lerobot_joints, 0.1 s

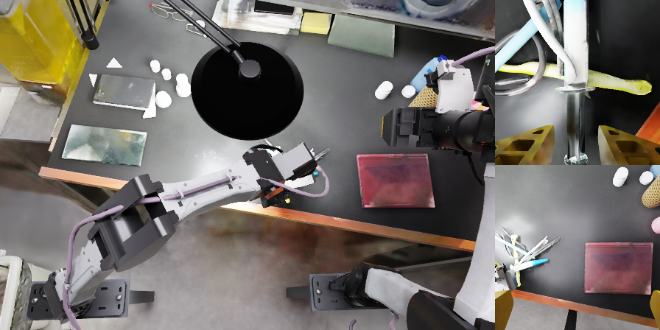R joints -13 76 98 -83 -7 -12, 273 -351 326, 50 1 -87, 2 -100 -1, 94. L joints -62 131 102 -45 -6 14, 253 -127 41, 24 -20 -95, -94 -28 -18, 29. Camera 1 -1 873, 34 -7 -94, -3 -100 7
{"right_j1.pos": -12.8, "right_j2.pos": 75.8, "right_j3.pos": 97.8, "right_j4.pos": -83.3, "right_j5.pos": -6.8, "right_j6.pos": -11.5, "right_grip.pos": 100, "left_j1.pos": -62.3, "left_j2.pos": 130.6, "left_j3.pos": 102.4, "left_j4.pos": -45.2, "left_j5.pos": -6.1, "left_j6.pos": 13.6, "left_grip.pos": 31}

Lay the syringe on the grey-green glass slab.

{"right_j1.pos": -12.8, "right_j2.pos": 75.8, "right_j3.pos": 97.8, "right_j4.pos": -83.3, "right_j5.pos": -6.8, "right_j6.pos": -11.5, "right_grip.pos": 100, "left_j1.pos": -62.1, "left_j2.pos": 132.5, "left_j3.pos": 102.7, "left_j4.pos": -44.4, "left_j5.pos": -6.3, "left_j6.pos": 12.8, "left_grip.pos": 30}
